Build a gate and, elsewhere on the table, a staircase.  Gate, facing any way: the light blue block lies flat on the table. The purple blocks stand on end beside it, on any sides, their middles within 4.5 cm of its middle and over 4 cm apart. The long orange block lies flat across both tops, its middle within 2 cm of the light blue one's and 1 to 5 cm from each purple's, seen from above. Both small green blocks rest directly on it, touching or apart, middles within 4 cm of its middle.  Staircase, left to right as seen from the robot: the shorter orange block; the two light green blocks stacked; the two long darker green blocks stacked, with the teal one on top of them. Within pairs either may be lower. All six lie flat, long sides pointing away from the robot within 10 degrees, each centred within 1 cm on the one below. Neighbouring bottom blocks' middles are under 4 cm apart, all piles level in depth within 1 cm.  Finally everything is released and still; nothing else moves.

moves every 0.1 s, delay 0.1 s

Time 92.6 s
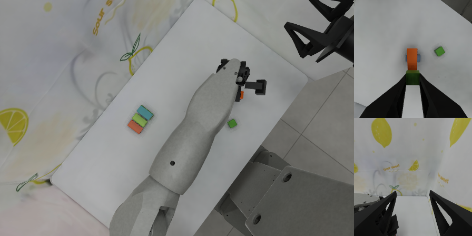C586 R560606310421510560560500580074e663655204 L547689286520598498486501401028e481631192

L498499502
L498499501
L498498501
L499498501
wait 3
L499502501
L499506501
L499510501
L500512500
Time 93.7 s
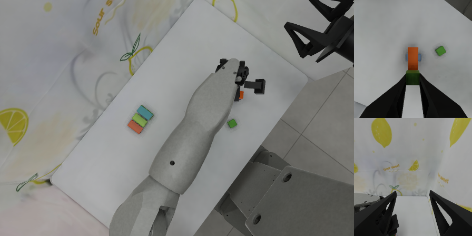C586 R560606310421510560560500580074e663655204 L546690287520598499487502401028e482631192

L503513499
L504513498
L504510498
L503506498
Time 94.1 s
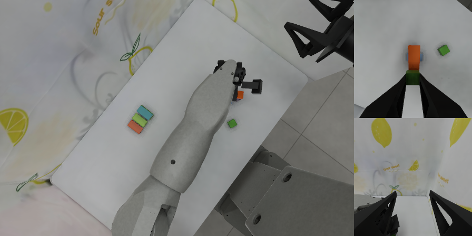C586 R560606310421510560560500580074e663655204 L546694287520598499487502401028e482632192

L503503499
L503503499
L503503499
L502502499
hold
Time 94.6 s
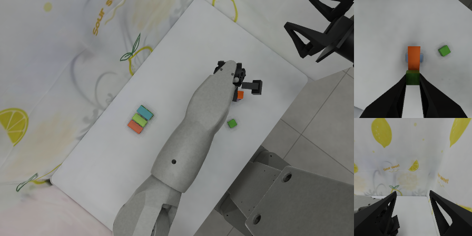C586 R560606310421510560560500580074e663655204 L546695287520598499487501401028e483633192

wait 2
L500501500
hold
L500501500499500500527
L500501500499500500527
L501500500500500500525
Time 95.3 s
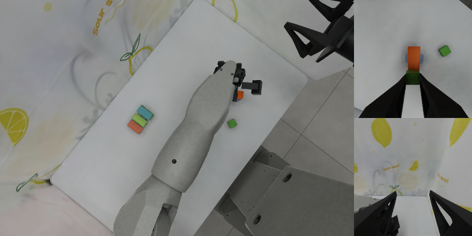C586 R560606310421510560560500580074e663655204 L546695287520598499487501401050e483633192

L500500499500500500507
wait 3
L500494500
L500488500
L501473498500498500500
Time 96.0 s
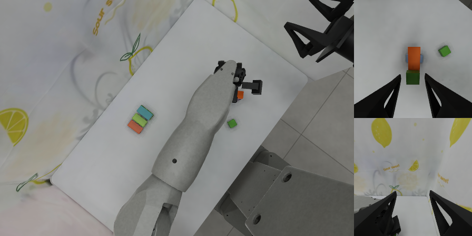C586 R560606310421510560560500580074e663655204 L548694286521598498487500401054e482632192

L501462496500497499500
L500460492501493498500
L498466488502488498500
L502483476500484496500
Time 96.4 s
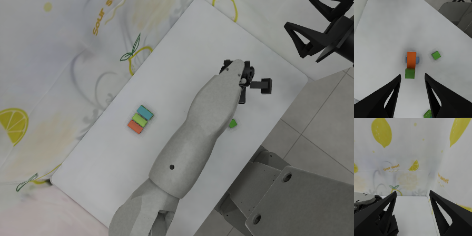C586 R560606310421510560560500580074e663655204 L549681284523597501497502400054e481632188

L506497468500481494500
L511516463500479492500
L514529458499479491500e514537439
L513541460500480492500
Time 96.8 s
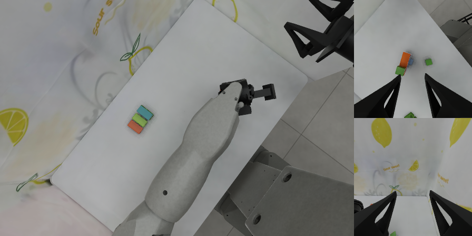C586 R560606310421510560560500580074e663655204 L552685271531595511526503404054e482641171

L512547463501480493500e532541433
L510549469501483494500e536538439
L509552473501484495500e539534443
L508545478500488496500e535527455
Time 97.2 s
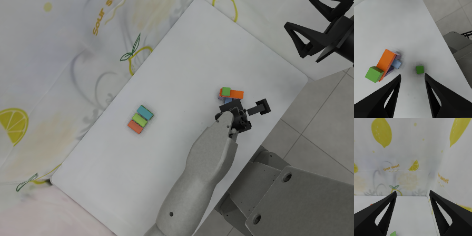C586 R560606310421510560560500580074e663655204 L555698263534592519543503410054e491651155

L507538482499492497500e529520467
L504523489499496498500e517511482
L501508496
L497499502
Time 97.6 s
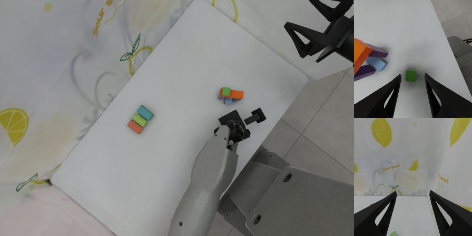C586 R560606310421510560560500580074e663655204 L557707258536592519548499412054e497656147

L495497504
L496498503
L497498502
L497498502
L498498502
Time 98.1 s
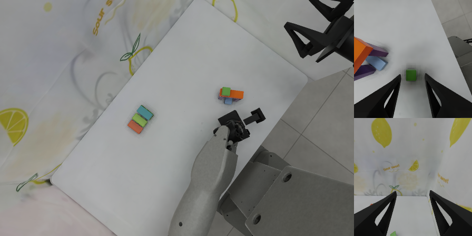C586 R560606310421510560560500580074e663655204 L557706258535592519548500412054e497656146

L499499502
hold
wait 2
L499505500
L499509499
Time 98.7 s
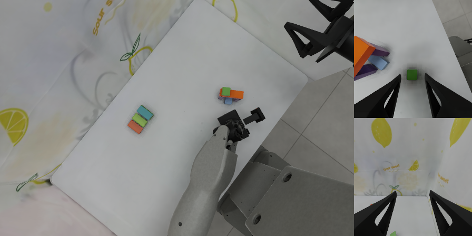C586 R560606310421510560560500580074e663655204 L556706259535591520548501412054e497656147

L499515499
L501520498
L502519497e516509494
L506517495e518510493
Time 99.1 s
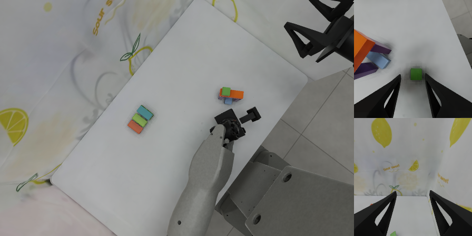C586 R560606310421510560560500580074e663655204 L553711260533592522548503412054e499657146

L510512494
L510508494
L507508494498500499460
L506508494498500499460
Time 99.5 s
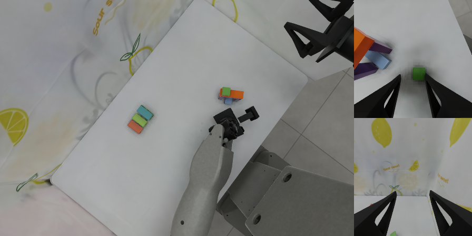C586 R560606310421510560560500580074e663655204 L554712261535591522548503412041e501658146

L505508494498500500460e511505495
L503508495499500500480e510505495
L508508492
L507506492
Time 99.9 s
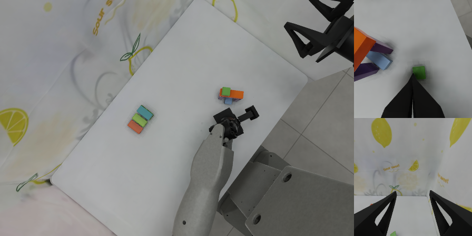C586 R560606310421510560560500580074e663655204 L554712262534591523548504412000e503659145

L503506493
L503505494
L503505494
L503505494
L503505494
L503505494
L503505494
L503505494
L502505494
L502505494
L502505494
L503505494497500500540
L503505494496500499540
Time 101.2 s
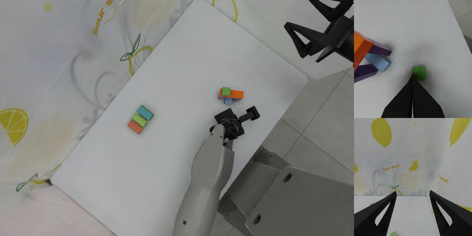C586 R560606310421510560560500580074e663655204 L555712262534591523548504412008e503659145

L503499494497500499540
L499488500500499499526
L501477505505495494512e515506486
L505472507508492489505e526510476
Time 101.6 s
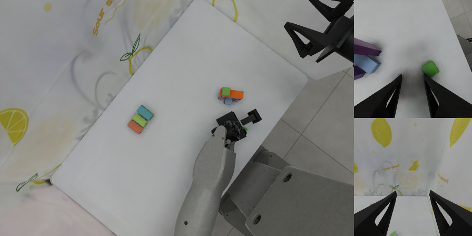C586 R560606310421510560560500580074e663655204 L556711259537591520549499413052e506660142

L510483501508492488500
L515495494505495490500
L511499495503498494500
L500497502
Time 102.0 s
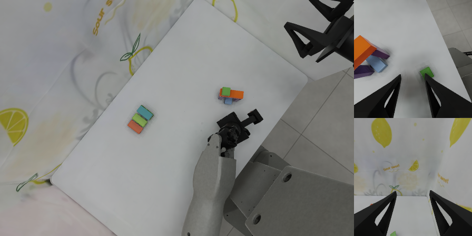C586 R560606310421510560560500580074e663655204 L561708257547583530556498417053e513663135

L494495506
L494494507
L495494506
L495494506
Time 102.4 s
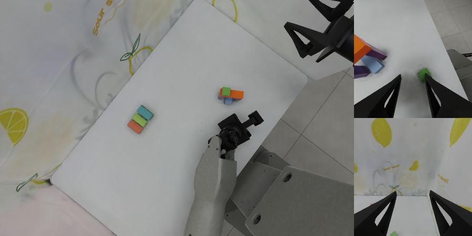C586 R560606310421510560560500580074e663655204 L560708258547583530556498417053e514663134

L497496504
L498497503
L498498502
L498498501
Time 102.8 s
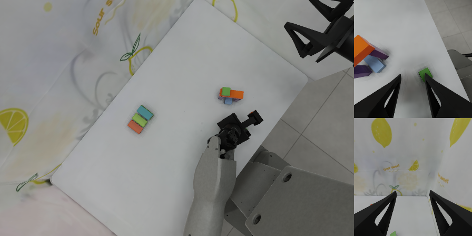C586 R560606310421510560560500580074e663655204 L560708258547583531557499418053e514663134

L498498501
L499499501
hold
hold
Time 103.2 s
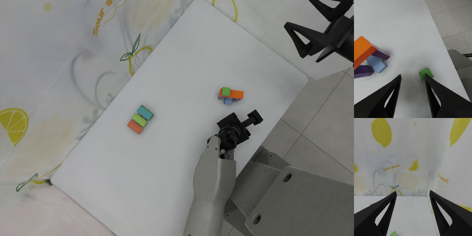C586 R560606310421510560560500580074e663655204 L559707259546583531557499418053e513663135

hold
L500501500500501501500
L501500499501503501500
L502499498501510501500
L504500494500517500500
L504499493500526501500
L501500493500531501500
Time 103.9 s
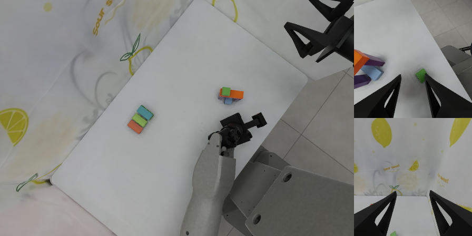C586 R560606310421510560560500580074e663655204 L563707255554582517530500405053e506660142

L500497495501536501500
L503496496501539501500
L506496496501539500500
L507496497501536500500
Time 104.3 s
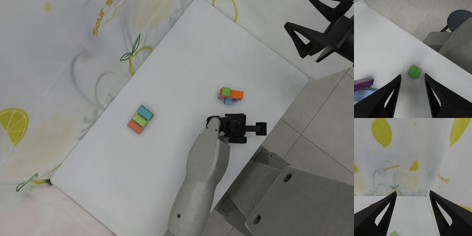C586 R560606310421510560560500580074e663655204 L565706251555582487476501403053e498656155

L505497498500528500500
L505498498500521500500
L503499499500512500500e486486522
L502500499500507500500e482485517
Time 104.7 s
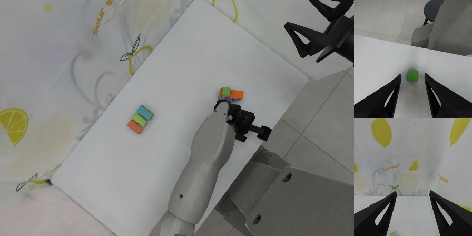C586 R560606310421510560560500580074e663655204 L569706249551581472451501413053e494652166

L496499502
L494499505
hold
L501502498
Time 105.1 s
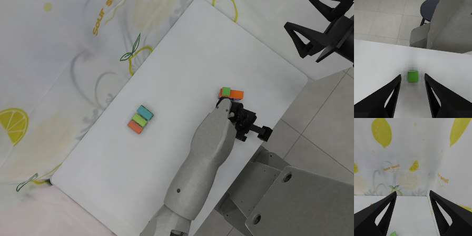C586 R560606310421510560560500580074e663655204 L567705250550582472450501413053e492650168

L501502498
hold
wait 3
L501504500500499500500
L502509500500498500500
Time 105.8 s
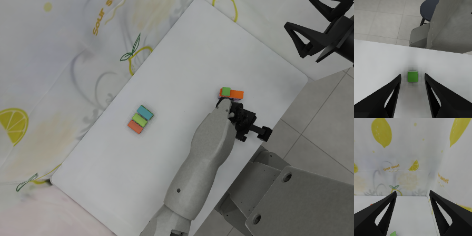C586 R560606310421510560560500580074e663655204 L567706251550582473451501413053e492650168

L501514499
L502518498e497497502
L503517497e497497503
L500513497
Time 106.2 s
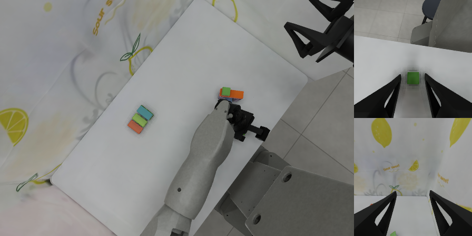C586 R560606310421510560560500580074e663655204 L569714248550582472451500413053e492650168

L495503506
L497501506
L499500503501499500460
L499500502501499500460
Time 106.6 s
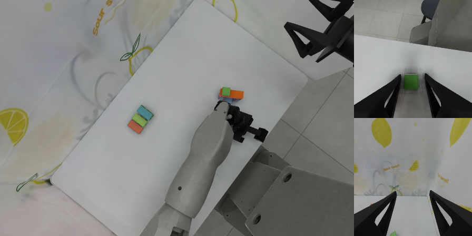C586 R560606310421510560560500580074e663655204 L568714249551582473452501412040e492650168

L499500501500500501460
L499500501500500501473
L499499501500500500474
L498499501500500500473
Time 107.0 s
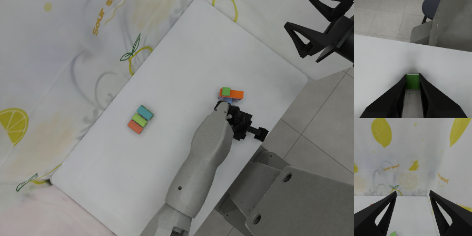C586 R560606310421510560560500580074e663655204 L568714250551582473453501412028e491650169

L499494501
L500488501
L498472503
L497457508501498500490
L493448519501495500490
L491448525501493501490e480479519
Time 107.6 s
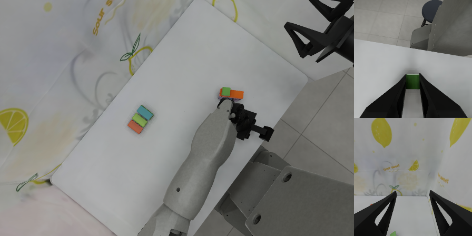C586 R560606310421510560560500580074e663655204 L568700252552582475455501411028e489647171

L491453532501491501490e481477525
L489455540502490501490
L491465545501489500490
L492476545500488500490
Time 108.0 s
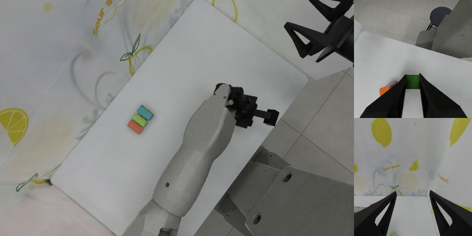C586 R560606310421510560560500580074e663655204 L563683269554582484471501404028e484641179

L492494541500488500490e500489523
L493505537500489500490e501492519
L491513529500492501490
L494518523500493500490
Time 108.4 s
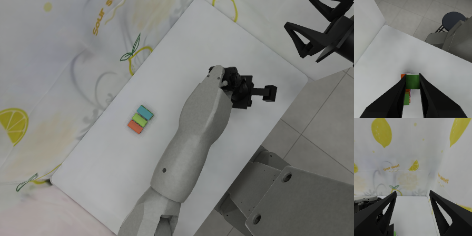C586 R560606310421510560560500580074e663655204 L560685281556583491484500401028e485639185

L499516513500496499490
L500513507
L503508501
L504504500
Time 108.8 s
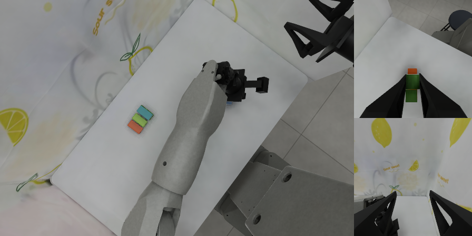C586 R560606310421510560560500580074e663655204 L558689285556583493487501401028e487639187

L504501499
L504501499
L503501499
hold
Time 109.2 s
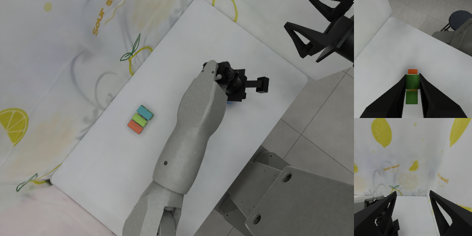C586 R560606310421510560560500580074e663655204 L559689285556582493487501401028e487640187

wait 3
L500503500
L500506500
L500509500
L500511500
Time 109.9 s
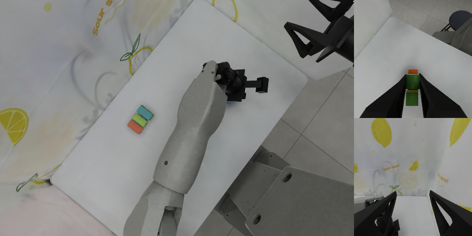C586 R560606310421510560560500580074e663655204 L559691285557582494487501401028e488640187

L500512499
L500511499
L500507499
L500505500
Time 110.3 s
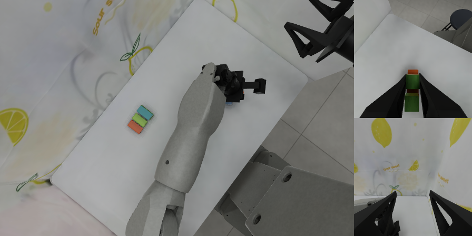C586 R560606310421510560560500580074e663655204 L559695285557582493487501401028e489641187

L501502500
hold
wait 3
L500500500500500501527
L500500500500500501527
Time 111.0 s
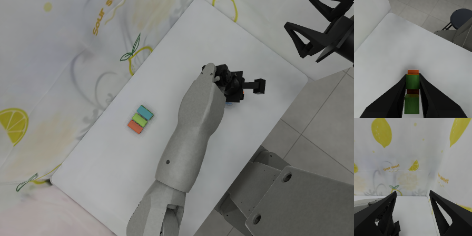C586 R560606310421510560560500580074e663655204 L559695285556582493487501401038e489641187

L500500500500500500524
L499499501500500500506
hold
hold
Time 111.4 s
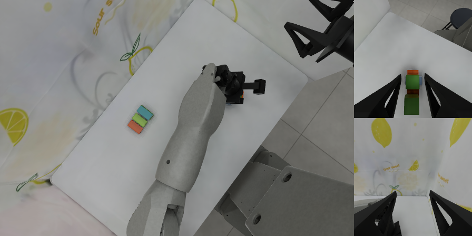C586 R560606310421510560560500580074e663655204 L559695285556582493487501401052e489641187

hold
L500495500
L500489500
L506479499500500500538
L512471498500500500538
L519467499501500500525
L522469499501500501506
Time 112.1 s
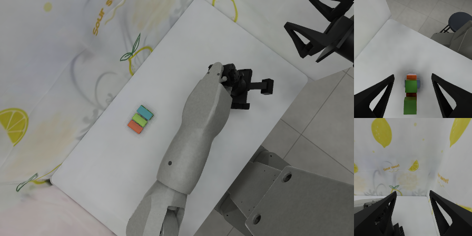C586 R560606310421510560560500580074e663655204 L565686283556582493488500401089e490641188

L519479499
L513487500
L504495500
L498499500
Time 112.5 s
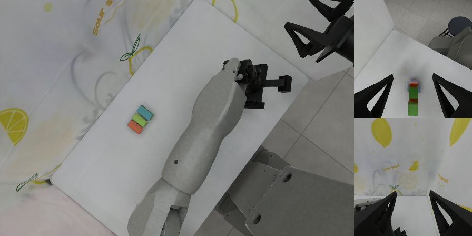C586 R560606310421510560560500580074e663655204 L571681284557582494487501401089e490640190

L497500500
L496500500
L497499500
L498499500
hold
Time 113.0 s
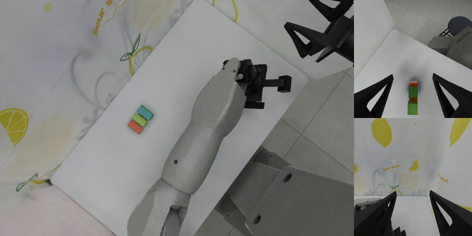C586 R560606310421510560560500580074e663655204 L570681284556582494487501401089e490640190

hold
hold
hold
hold
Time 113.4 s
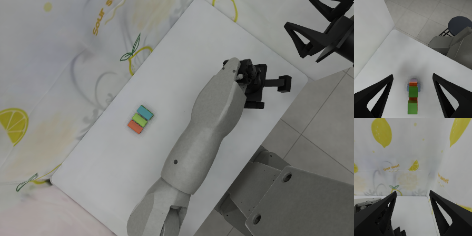C586 R560606310421510560560500580074e663655204 L570680284556582494487501401089e490640190

hold
hold
hold
hold
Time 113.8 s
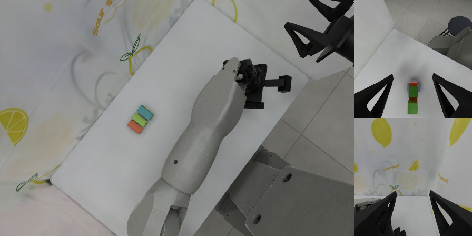C586 R560606310421510560560500580074e663655204 L570680284556582494487501401089e490640190

hold
hold
hold
hold
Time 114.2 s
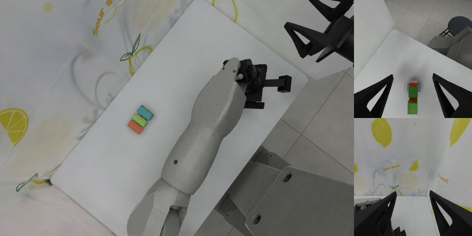C586 R560606310421510560560500580074e663655204 L570680284556582494487501401089e490640190

done
